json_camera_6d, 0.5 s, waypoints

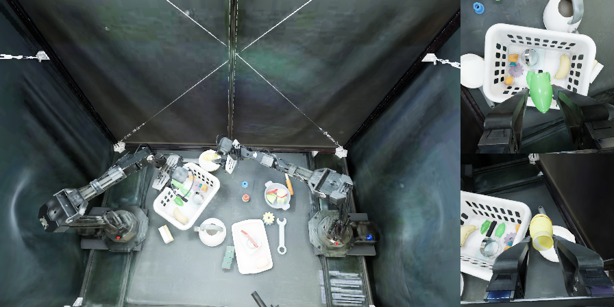R -70 19 1184, -82 3 57, 29 -84 46, 29. L -216 123 1084, 35 54 76, -41 82 -40, 33. Camera 1248, 1 -45 -89
{"right": {"position": [-0.070, 0.019, 1.184], "rotation": [-0.492, -0.539, -0.683, 0.288, -0.842, 0.457], "gripper": 0.029}, "left": {"position": [-0.216, 0.123, 1.084], "rotation": [0.844, 0.169, -0.509, -0.405, 0.822, -0.399], "gripper": 0.033}}

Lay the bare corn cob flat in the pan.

{"right": {"position": [-0.086, 0.017, 1.268], "rotation": [-0.472, -0.549, -0.689, 0.312, -0.836, 0.452], "gripper": 0.000}, "left": {"position": [-0.237, 0.169, 1.191], "rotation": [0.845, 0.449, -0.291, -0.533, 0.749, -0.393], "gripper": 0.028}}
